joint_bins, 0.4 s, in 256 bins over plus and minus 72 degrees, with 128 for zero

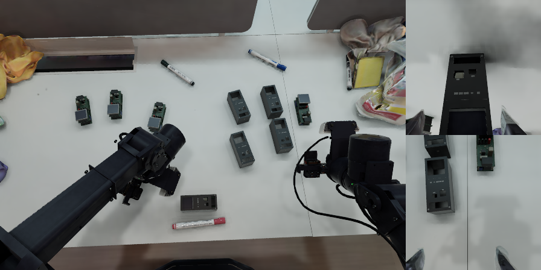R joints 1 73 56 -35 0 0, 344 -300 141, 57 0 -82, 1 -100 0, 57. L joints -34 113 91 -73 -28 75, 335 171 78, 15 42 -90, -94 35 1, 63. Camera 158 -3 756, 38 -2 -93, -3 -100 1

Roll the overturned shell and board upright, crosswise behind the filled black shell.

128 128 128 128 128 128 166 117 145 137 108 102 101 186
